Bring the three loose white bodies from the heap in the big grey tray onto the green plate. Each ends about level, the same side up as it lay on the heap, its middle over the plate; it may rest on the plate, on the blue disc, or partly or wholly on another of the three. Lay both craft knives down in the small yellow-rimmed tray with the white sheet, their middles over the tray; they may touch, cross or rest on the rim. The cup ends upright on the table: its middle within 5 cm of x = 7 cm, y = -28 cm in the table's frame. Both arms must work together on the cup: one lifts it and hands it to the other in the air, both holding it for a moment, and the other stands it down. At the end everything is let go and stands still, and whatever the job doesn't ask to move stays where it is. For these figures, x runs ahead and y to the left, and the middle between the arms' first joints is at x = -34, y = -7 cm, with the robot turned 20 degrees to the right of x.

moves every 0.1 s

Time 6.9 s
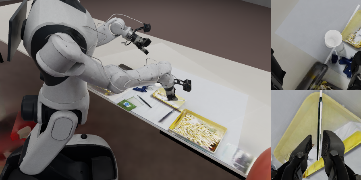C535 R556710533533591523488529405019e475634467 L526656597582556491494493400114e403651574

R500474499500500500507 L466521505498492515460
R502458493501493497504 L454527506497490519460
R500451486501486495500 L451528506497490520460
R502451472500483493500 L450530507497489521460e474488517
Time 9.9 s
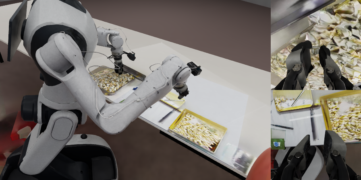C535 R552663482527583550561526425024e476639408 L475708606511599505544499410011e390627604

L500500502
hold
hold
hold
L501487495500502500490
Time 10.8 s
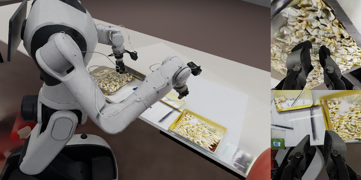C535 R552663482527583550561526425024e476639408 L479699592512599503527499404011e396625608

L519492440500524499490
L519497436499524500490
L520498435499524499490e543517491
L520498435499524499490e547514489
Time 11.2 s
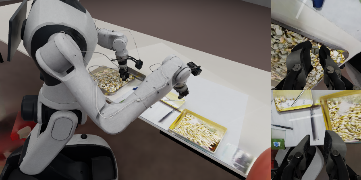C535 R552663482527583550561526425024e476639408 L487698566512599499494499400011e412629606

L520498438500524499490
L520500437499524500490
L520501438500523500490e560500484
L519503439500523499490e557501477
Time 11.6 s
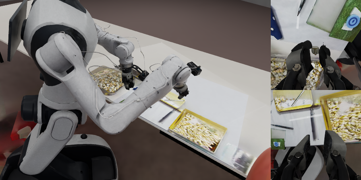C535 R552663482527583550561526425024e476639408 L494699539511599495462499408011e432633599

L520506440500524499490
L516516445500522500490
L515523452500520500490
L507516473500512500490e522498483
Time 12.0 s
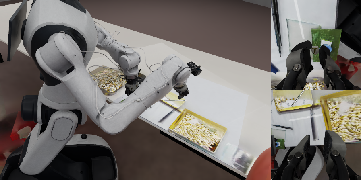C535 R552663482527583550561526425024e476639408 L500705517509599491437499423011e446636587

L502504491500503500490e512494497
L502499501
hold
hold
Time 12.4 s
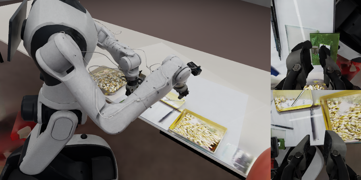C535 R552663482527583550561526425024e476639408 L501705516509599492436499423011e449634586

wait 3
L500507500
L499514500
L497516500
L497513500e508493502
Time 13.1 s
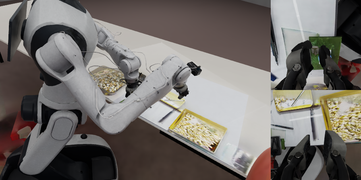C535 R552663482527583550561526425024e476639408 L501709517509599491436499423011e448635586

L499510500e511490504
L502507503
L501504501501500500514
L500501500500500500512
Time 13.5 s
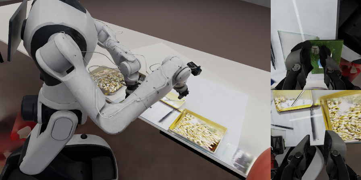C535 R552663482527583550561526425024e476639408 L500713517509599492436499423017e451633587

L500500500500500500509
hold
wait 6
L499486501
L498472503
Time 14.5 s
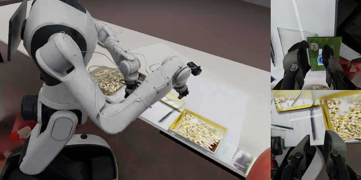C535 R552663482527583550561526425024e476639408 L499711517508599492436499423022e451632587

L494465520500491499500
L488465537500483499500e487474540
L481477551500481500500e476471547
L481485555500481498500
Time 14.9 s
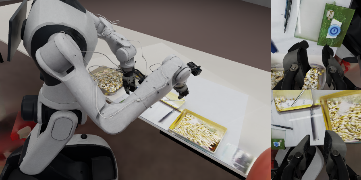C535 R552663482527583550561526425024e476639408 L495698534511599494455499411022e444623602

L476494558500480500500
L475497556500481500500
L476499557500480500500
L475500557500480500500
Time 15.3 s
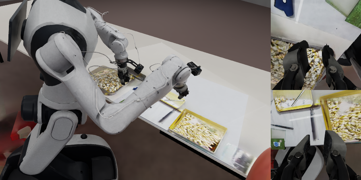C535 R552663482527583550561526425024e476639408 L485697558512599497482499402022e426613616

L476501559501480500500
L475500559501480501500
L475500559501480501500
L476501559501480500500
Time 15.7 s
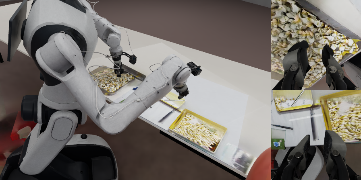C535 R552663482527583550561526425024e476639408 L477697580512599499508498400022e412599622

L475502559501480500500
L475503561501480501500
L477507558502481501500
L479510555502482501500
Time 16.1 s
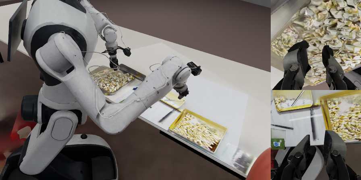C535 R552663482527583550561526425024e476639408 L466699606512599503538498408022e403583623

L485508531501490501500
L493503513501497501500
hold
hold
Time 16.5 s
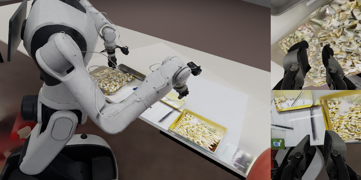C535 R552663482527583550561526425024e476639408 L464700612511599505543499410022e402581623

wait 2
L499509500
L499517500
L499518500
L500514500
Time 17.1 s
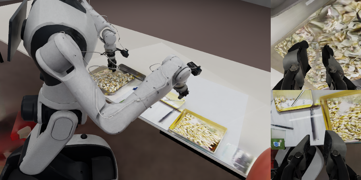C535 R552663482527583550561526425024e476639408 L463705611511599504544499410022e403584623

L501511501
L500509500
L500505501500500499485
L500502500500500499485
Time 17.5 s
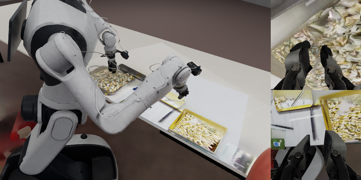C535 R552663482527583550561526425024e476639408 L463708611512599504544499410014e404587623

L500500501501500500491
hold
hold
hold
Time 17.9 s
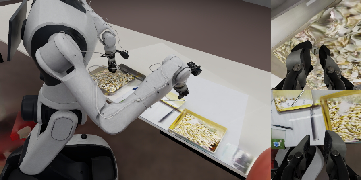C535 R552663482527583550561526425024e476639408 L463708612511599505544500410011e404587623

hold
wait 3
L502487493500502500490
L504474486500504500490
L513474466500514499490
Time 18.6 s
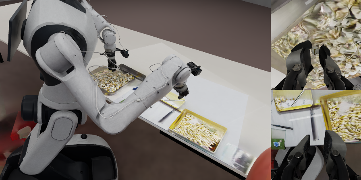C535 R552663482527583550561526425024e476639408 L464702607511599505538501408011e404585623

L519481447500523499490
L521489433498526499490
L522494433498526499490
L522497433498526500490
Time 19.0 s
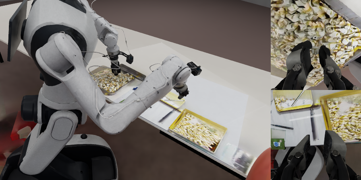C535 R552663482527583550561526425024e476639408 L473698582512599501502501400006e410597622

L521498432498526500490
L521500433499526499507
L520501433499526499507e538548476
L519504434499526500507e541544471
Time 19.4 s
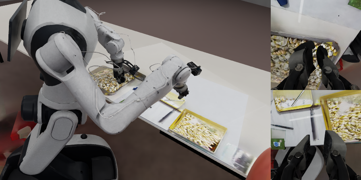C535 R552663482527583550561526425024e476639408 L480698557512599497469501405003e422614616

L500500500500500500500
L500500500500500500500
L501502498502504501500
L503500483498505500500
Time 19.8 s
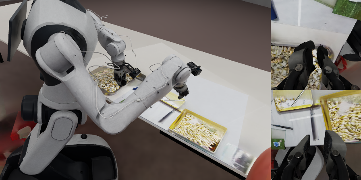C535 R552663482527583550561526425024e476639408 L482699549511599495460500408004e426618613

hold
hold
hold
L487501511495500491533
L476500521490501483533
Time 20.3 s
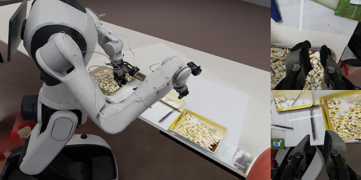C535 R552663482527583550561526425024e476639408 L481698552522597489460499408023e420613616

L461500528490502482521
L462500526489502482505
L472502516494502491500
L483504508
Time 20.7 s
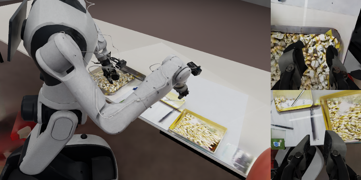C535 R552663482527583550561526425024e476639408 L471697560540589478457497410036e404592623

L497500498
hold
hold
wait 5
L499495515501490504492
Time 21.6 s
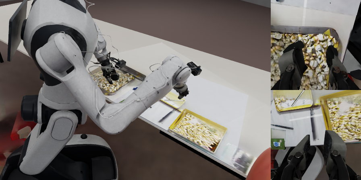C535 R552663482527583550561526425024e476639408 L470697560539590478460496409035e404591623

L498491529502480507492
L500490536503476507495
L499492535503477507500
L500505530503477507500
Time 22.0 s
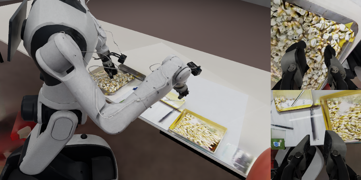C535 R552663482527583550561526425024e476639408 L468695574534594492488496401029e403585623

L501516524503477507500
L501513511501486504500
L502504503500496501500
L502500501
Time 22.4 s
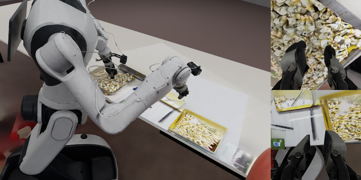C535 R552663482527583550561526425024e476639408 L467699581529596501509498400029e404589623

L502500501
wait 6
L500501500501511502495
L501503500502521503495
L502503503502524504500
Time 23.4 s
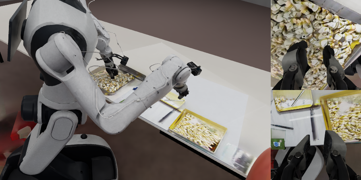C535 R552663482527583550561526425024e476639408 L468700579525597496489499401025e405590623

L501504502502525504500
L502503503503525504500
L502503502503525504500
L503503502502525504500
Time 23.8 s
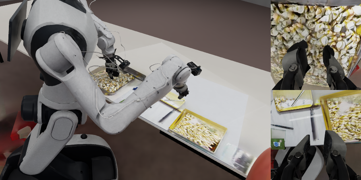C535 R552663482527583550561526425024e476639408 L468702578516598491453500412025e406592623

L503503502502524504500
L503503503503524504500
L503503502502525503500
L503502501501514502500
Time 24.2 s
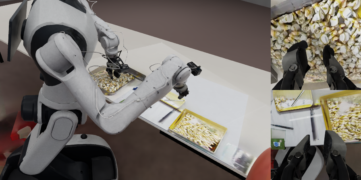C535 R552663482527583550561526425024e476639408 L469703577508599490426499433025e408595623

L501501501501503501500
hold
hold
hold
L499505500490503502494
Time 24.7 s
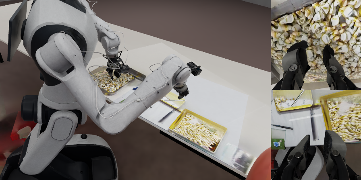C535 R552663482527583550561526425024e476639408 L469704576506599487424496435024e409596623

L498509499481506504494
L499510508488503503500
L501509507496500501500
L501507502
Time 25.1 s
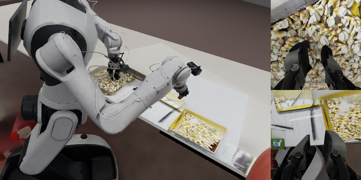C535 R552663482527583550561526425024e476639408 L469706576502596472422484440018e409596623

L500508501
L497506502
L494505502
L494504502
L494504502
L494504502
L494504502
L494504502
L494504502
L494504502
L494504502
L494504502
L494504502
L494504502
L494496502501498502500
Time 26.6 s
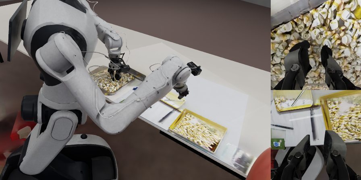C535 R552663482527583550561526425024e476639408 L470707576503596472422485439018e409596623

L494487502501496502500
L496489502502487501500
L501493501502478500500
L498497500502476501500
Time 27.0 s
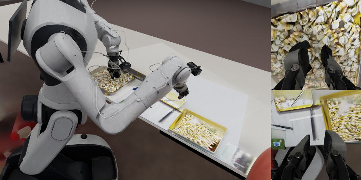C535 R552663482527583550561526425024e476639408 L470704578508597476439485422018e407593623

L497497500502476501500
L497497499502476501514
L498497499502476501514
L498497499502476501509
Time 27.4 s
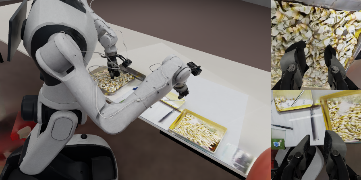C535 R552663482527583550561526425024e476639408 L469703580514598483471488405031e406590623

L498497499502476501500
L498497499502477501500
L498497499502477501500
L498498500502476501500
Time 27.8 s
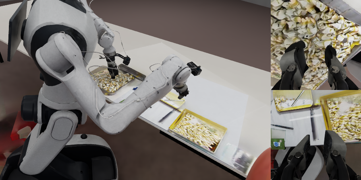C535 R552663482527583550561526425024e476639408 L468702583517598493507491401031e405590623

L498498499502476500500
L498499499502476500500
L497501499502476501500
L498502499502476501500
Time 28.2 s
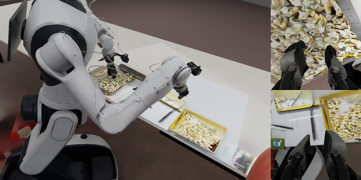C535 R552663482527583550561526425024e476639408 L465702585517599503543495410031e406592623

L499502498502476500500
L500502498502476500500
L499502499502477501500
L500502500503477501500
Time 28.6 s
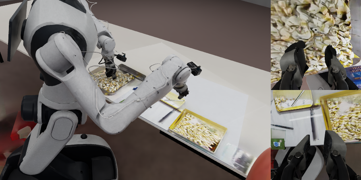C535 R552663482527583550561526425024e476639408 L462703584513599509571497430031e409595623

L503501503505475501500
L504502505505475500500e521505499
L502505504504477500500
L502509502503489500500
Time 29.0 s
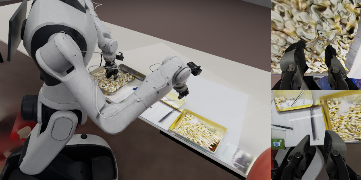C535 R552663482527583550561526425024e476639408 L461704585508598517589500455031e416597622

L501512500
L499508500
L498503501
hold
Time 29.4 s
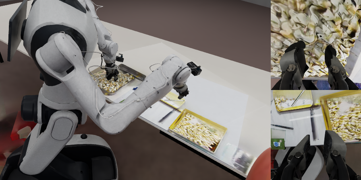C535 R552663482527583550561526425024e476639408 L461706585508598518590500456031e417599622

hold
L500503501
L501506502
L500507501
L500506501
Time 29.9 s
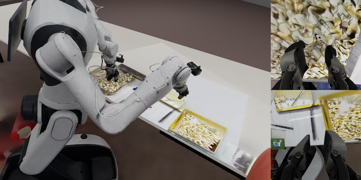C535 R552663482527583550561526425024e476639408 L462708584509598517590500456032e418599622

L499504503
L498503504
L498503504
L498503504
L498503504
L498503504e503497500
L498503504e503497500
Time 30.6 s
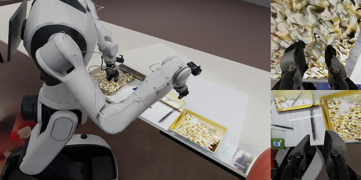C535 R552663482527583550561526425024e476639408 L462708584509598517590500456032e419599622

L498502504
L498502504
L498503504
L498503504
L498503504
L498503504
L498502504506500499496
L498502504512500496500
